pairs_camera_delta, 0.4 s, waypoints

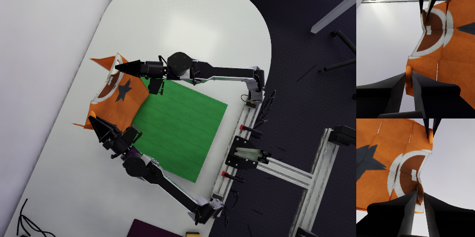R -182 -157 711, -99 -2 -12, 12 15 -98, 12. L -259 1 695, -64 -73 -25, -13 -21 97, 12. Camera 1222, 1 -10 -100

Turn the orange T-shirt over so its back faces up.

R: position x=-25 y=-16 z=-17 rotation rx=+2.2 ry=-7.6 rz=+0.2 grip=-12 | L: position x=-25 y=-11 z=-19 rotation rx=+4.1 ry=-7.9 rz=-2.3 grip=-12
